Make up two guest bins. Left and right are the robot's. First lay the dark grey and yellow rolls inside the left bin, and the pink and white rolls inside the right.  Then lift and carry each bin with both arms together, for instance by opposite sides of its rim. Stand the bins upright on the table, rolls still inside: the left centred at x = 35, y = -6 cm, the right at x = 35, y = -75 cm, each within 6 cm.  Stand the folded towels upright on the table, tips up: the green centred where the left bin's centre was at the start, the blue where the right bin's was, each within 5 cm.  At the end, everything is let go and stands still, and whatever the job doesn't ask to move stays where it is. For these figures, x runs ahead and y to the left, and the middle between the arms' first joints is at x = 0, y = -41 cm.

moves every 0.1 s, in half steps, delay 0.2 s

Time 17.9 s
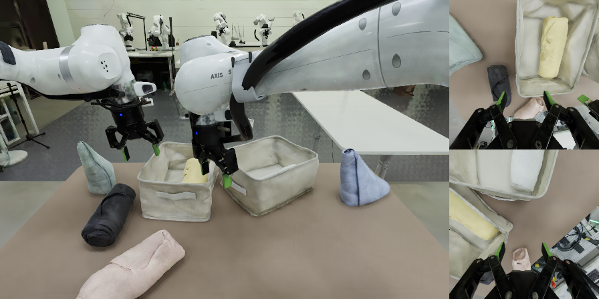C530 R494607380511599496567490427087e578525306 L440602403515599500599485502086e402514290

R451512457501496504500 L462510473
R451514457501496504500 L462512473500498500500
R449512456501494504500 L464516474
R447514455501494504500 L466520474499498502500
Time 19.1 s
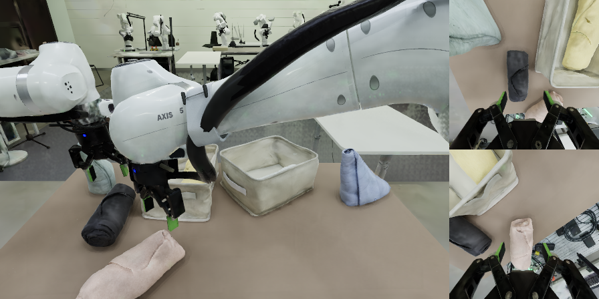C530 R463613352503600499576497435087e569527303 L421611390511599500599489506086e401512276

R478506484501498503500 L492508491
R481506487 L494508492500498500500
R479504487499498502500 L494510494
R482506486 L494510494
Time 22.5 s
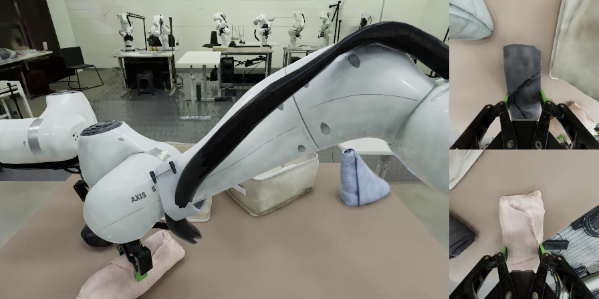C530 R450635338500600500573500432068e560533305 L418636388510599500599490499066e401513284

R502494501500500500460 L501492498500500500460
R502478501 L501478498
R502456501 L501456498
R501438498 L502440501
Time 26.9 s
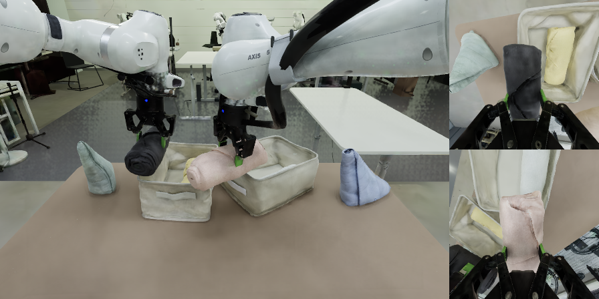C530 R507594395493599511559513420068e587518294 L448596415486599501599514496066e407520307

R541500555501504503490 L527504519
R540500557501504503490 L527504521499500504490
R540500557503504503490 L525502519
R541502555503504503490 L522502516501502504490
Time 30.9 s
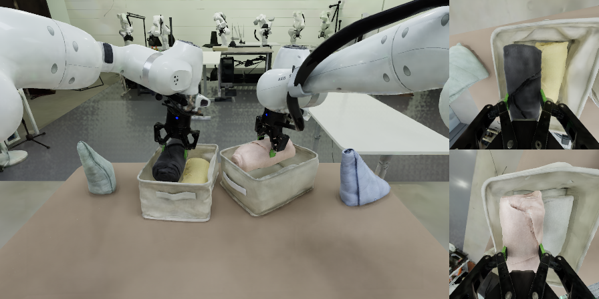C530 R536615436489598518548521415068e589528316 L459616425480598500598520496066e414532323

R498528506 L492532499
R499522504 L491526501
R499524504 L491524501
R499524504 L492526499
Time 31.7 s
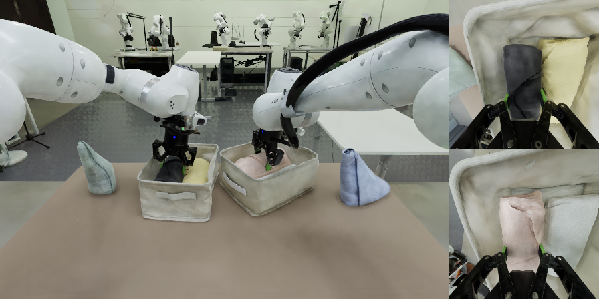C530 R535627438489598518548521415068e587532321 L456628425480598500598520496066e413533324

R501514504 L493514502
R501510503 L494514500
R499512502 L492516499
R499512502 L492518499
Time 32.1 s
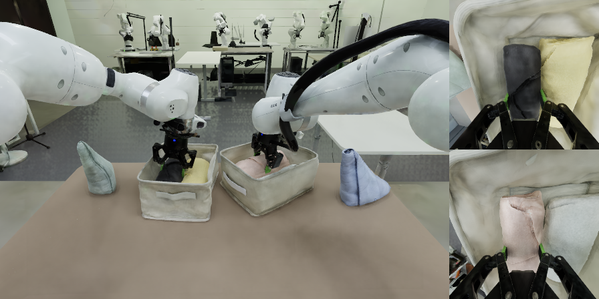C530 R534630439489598518548521415068e587533322 L456631425480598501598520496066e413533325

R501508503 L492514499
R504502501 L492512499
R502500501 L492512499
L494512500
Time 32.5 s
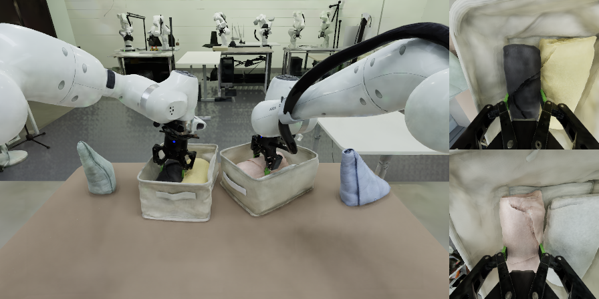C530 R534632439489598518548521415068e586533323 L456632425480598501598520496066e413533325

L494512500
L494512500
L494512500
L494512500
L494512500
L494512500
L494512500
L494512500
L494512500
R501498498500502500514 L494510500499498502514
R501496498500502500509 L494508500499498502509
R501492498500500500509 L496502499499498502509
R503488497 L501496498
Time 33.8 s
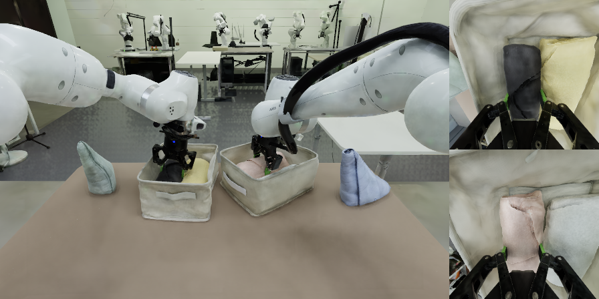C530 R534632439490598518548521415075e586533322 L455632425480598500598520496071e413533325

R505468491 L507480498
R506446487 L507466498
R492428479499492497500 L504454499
R478430472499484496500 L499454497501500498500
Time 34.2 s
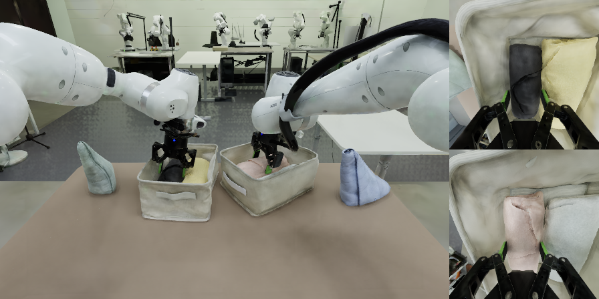C530 R535625438490598519548521415077e587531320 L456628426480598501598520497075e413533324

R458456474500474494500 L489452503504500495500
R454476474501466492500 L480446504507500492500
R449488477501464490477 L472450508508502490466
R447484476501466490477 L473462506508502490466
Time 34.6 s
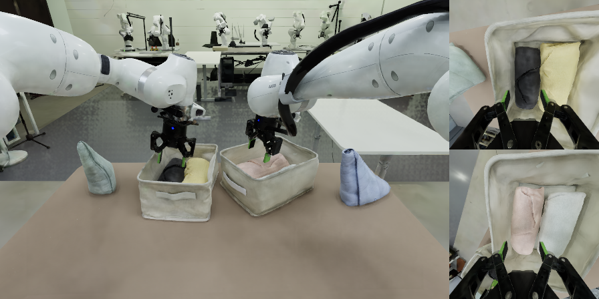C530 R528614433491598517564519425077e586528316 L455617427483598504598518497075e412530321

R445478474501466490480 L472474508506500489469
R445476474501466492490 L470478507508500490479
R447476476501468492500 L472482508507502492489
R445476474499470491500 L475488505506502494500
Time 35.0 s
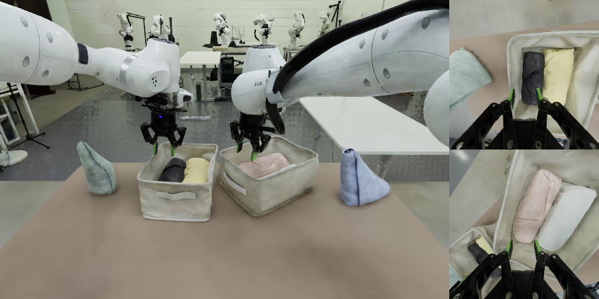C530 R515609427494598517583514447054e582529315 L449609430491599510599510497042e408525316

R445478474501468490500 L482492505504500493500
R444482473501464490500 L481490506504500493500
R447490474501468490500 L482492505504500493500
R454494479501472492500 L487494502
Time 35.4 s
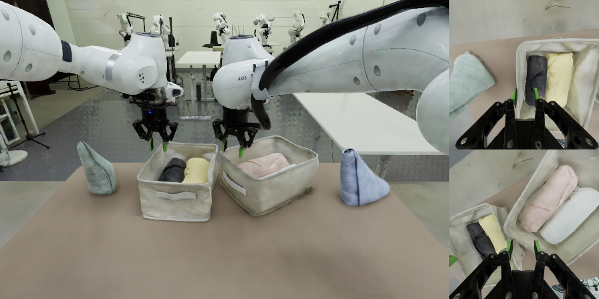C530 R505605421497599517594508466054e579530315 L445607431495599513600506497041e406523313

R474498489499484496500 L492500499
R478500489499486497500 L492498499501500498500
R478502489499484496500 L489498501501500496500
R477502488501488498500 L489498501
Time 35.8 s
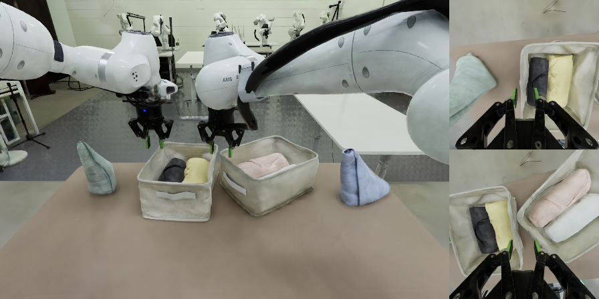C530 R499604418499599517598504480054e576531316 L443606432497599514600504497041e405522312

R482502492501490498500 L492500499503500499500
R487502496501490498500 L496498501
R484502493499492497500 L492498499501500498500
R484504493499492497500 L489498501
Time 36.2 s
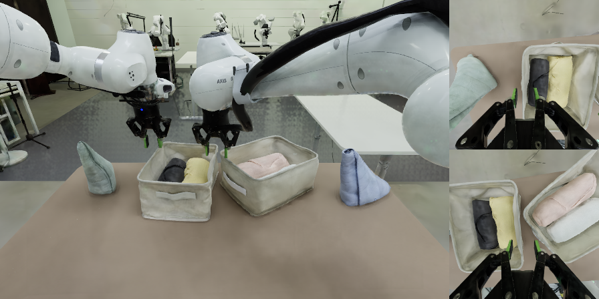C530 R494604416500598517599502489054e574532316 L442605433498599516600502497041e404522311

R489502496501492498500 L491500501501500498500
R491504495501494498500 L496498501
R489504494500494500500 L496498499503500499500
R489504494498494499500 L492498499
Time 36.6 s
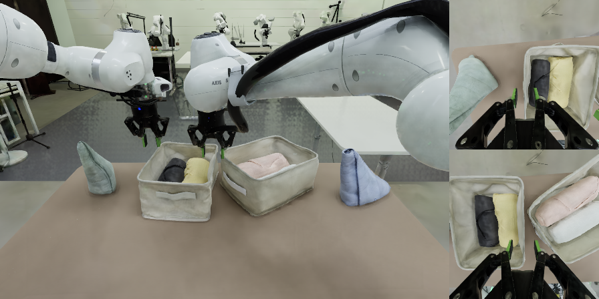C530 R492604415501598517600500494054e573533317 L441605434499599516600501497041e404522311

R492502498 L492500498
R494502498 L496502499
L499502497
hold
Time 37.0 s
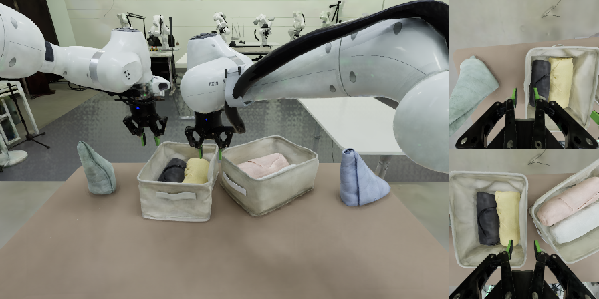C530 R490605414501599517600500496054e572534317 L440604434500599517600501497041e403522310

hold
hold
hold
hold
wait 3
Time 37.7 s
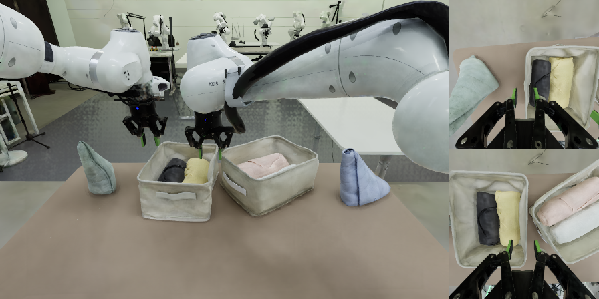C530 R490605414501599517600500496054e572534317 L440605434500599517600501497041e403522311

R500518500 L501518503501502498500
R500534500502502501500 L501536504
R500546500 L501548504
R500542500 L501544504500502500500
R500532500 L499532502
R502530501 L499528502
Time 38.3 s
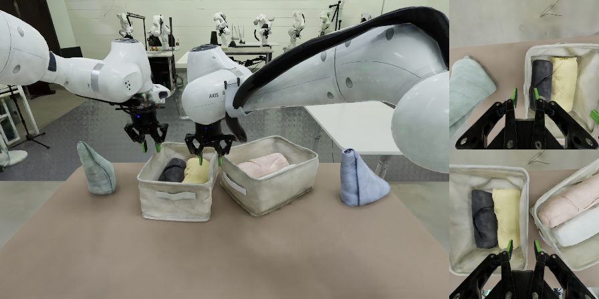C530 R490613414500599517600500496054e572534317 L440612434501599517600500495041e403522312

R502524501 L499526504
R502522501 L501524504
R500518500 L499520504
R500516500 L499516502
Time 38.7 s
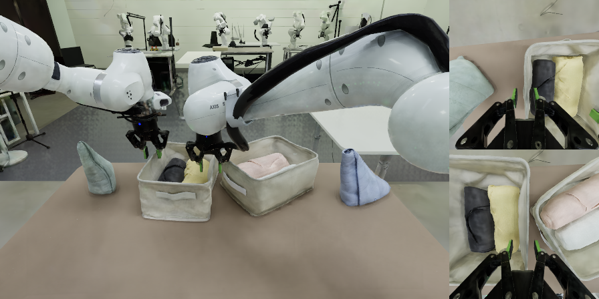C530 R490618414500599517600500496054e572535318 L440618434501599517600500495041e403523313

R500514500501502498460 L499514502499500502460
R502512501501502498460 L499514502500500500460
R500508500500500500460 L501508504500500500462
R502502501500500500460 L499502502500500500472
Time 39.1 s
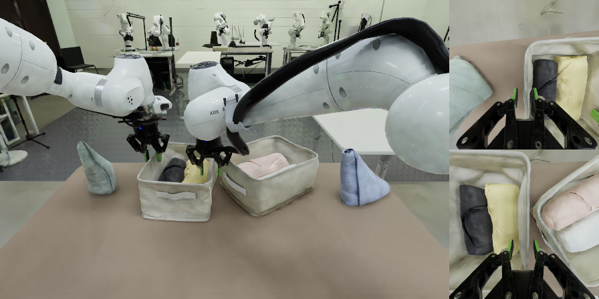C530 R490621414501599517600500495041e572535319 L440621434501599517600500495028e403523314

R502498501500500500470 L502500501500500500481
R501498498500500500477 L502500501500500500488
R501498498500500500477 L502500501500500500488
R501500498500500500477 L502500501500500500488
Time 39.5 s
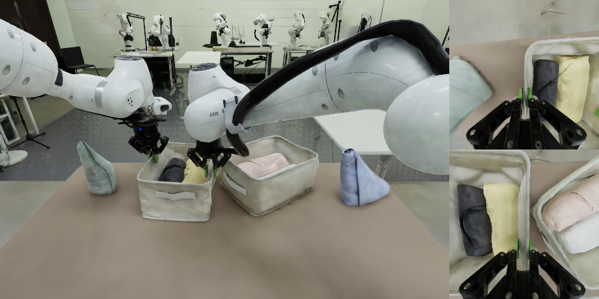C530 R490621414501599517600500495023e572535318 L439621434501599517600500495012e403523313

R498476493 L499476496
R495452488 L495452490
R482428471 L483424474
R472426457 L473416460
R472446457 L473436460
R480460466 L481452469
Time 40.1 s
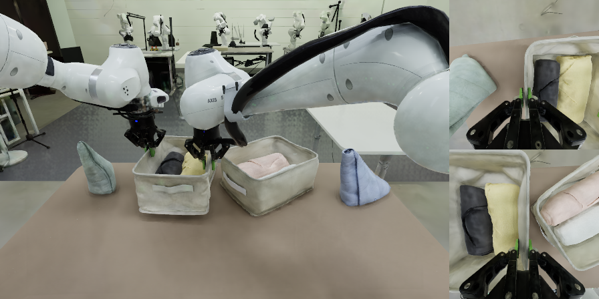C530 R487609410500598518600501495022e572533315 L436609430500599517600500495012e403520308

R492486485 L494476487
R497498495 L499488497
R500506500 L501496503
R500506500 L501494503
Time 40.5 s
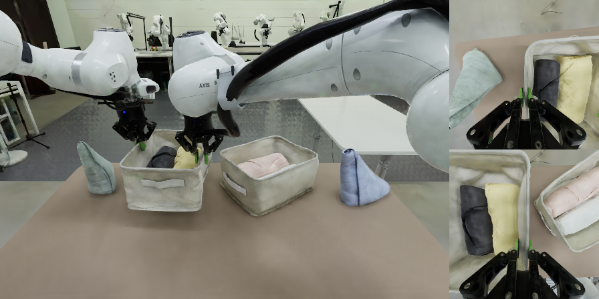C530 R484603405501598518600500495022e572531313 L434604425501599517600500495012e402517301

L501492503
L501492503
L502494501
R501504498 L500494500
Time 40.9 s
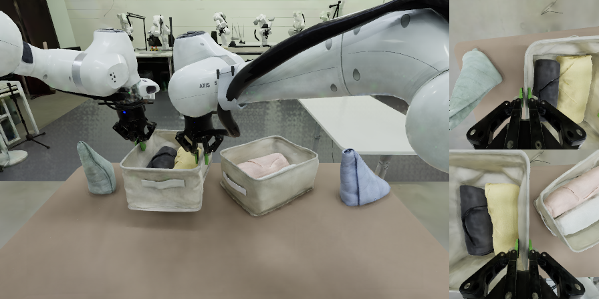C530 R484603406501598517600500495022e572531313 L434604425501599517600500495012e402517301

R501504498 L500494500
R501504498 L502496501
R501506498
R501506498
R501506498
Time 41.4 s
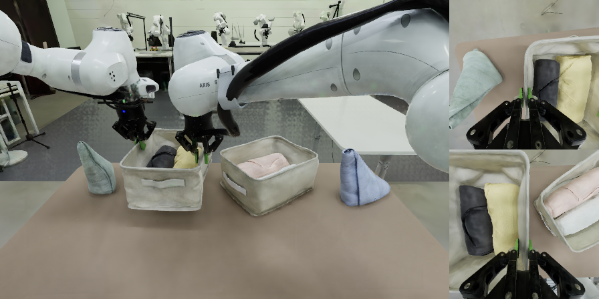C530 R484603406500598518600501495022e571531312 L434603426501599517600500495012e402517300

R488506477 L489500482
R476506458 L476500463
R463506440 L464500442
R464504438 L465498440
R465506440 L466502443
R464506442 L465502445
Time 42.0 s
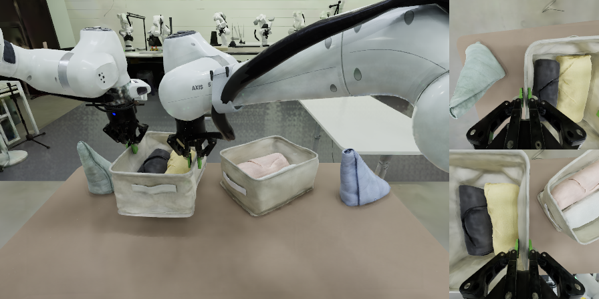C530 R478603396500599517600500495023e570530310 L427603416501599516600500495012e402515292

R462506441 L464502444
R462506441 L464500444
R462506441 L464500444
R462504441 L464500444
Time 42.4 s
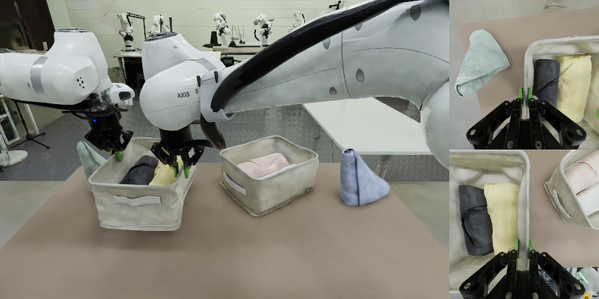C530 R469603383500598517600501495023e568529306 L419603403501599517600500495012e401512277

R462504441 L461502445
R460506443 L461502445
R457506444 L459502447
R457504446 L456502448
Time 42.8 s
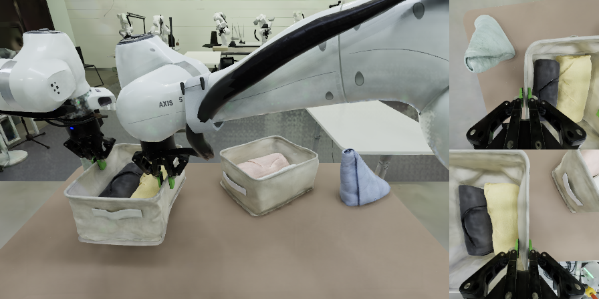C530 R462603373500598517600500495023e566529304 L412603393501599517600500495012e401513267

R455504445 L455500450
R455504445 L453502449
R453512449 L453508451
R453516449 L452514453
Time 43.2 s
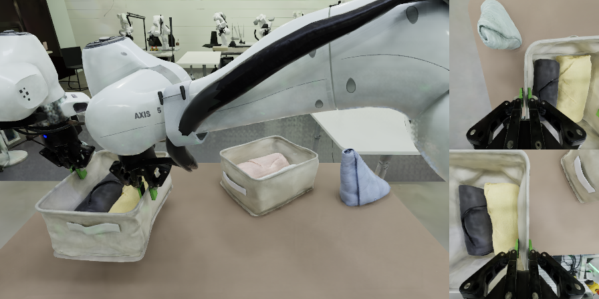C530 R452603362500598518600501495023e561531302 L402603381501599517600500495012e401514254

R455530456 L455528458
R457538459 L455536462
R461542466 L462540469
R466536470 L466532474
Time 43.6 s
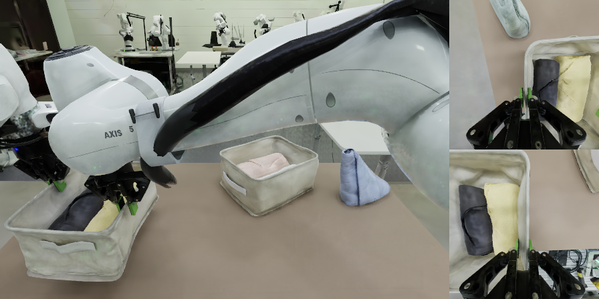C530 R444608354501598517600500495023e557534302 L394608373502599517600499495012e400516247

R480520483 L482518486
R484520484 L485516489
R485520487 L484518491
R483520486 L485518489
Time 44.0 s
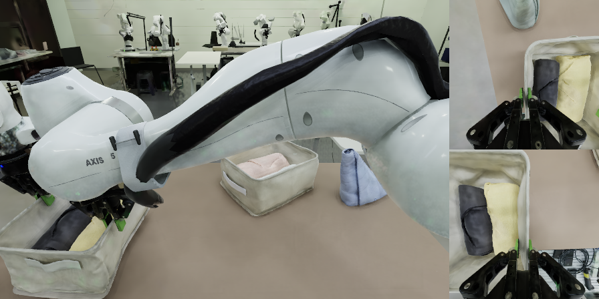C530 R440613350501598518600500495023e553537302 L389613370502599517600499495012e400517244

R489518490 L488516492
R492516491 L493514496
R494518492 L493516496
R494518494 L492516498
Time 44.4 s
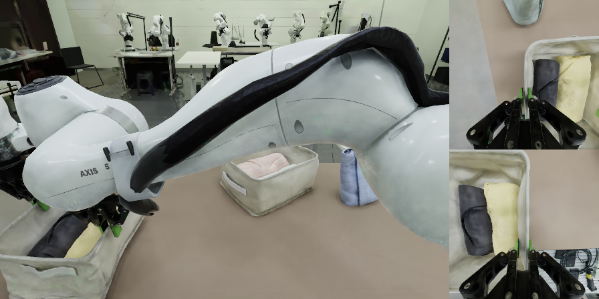C530 R437616348501598517600500495023e551538302 L387616368502599517600499495012e400517244

R497518495 L496514499
R497516495 L496514499
R497516495500500500526 L496514499499500502526
R497516497500500500526 L497514501499500502526
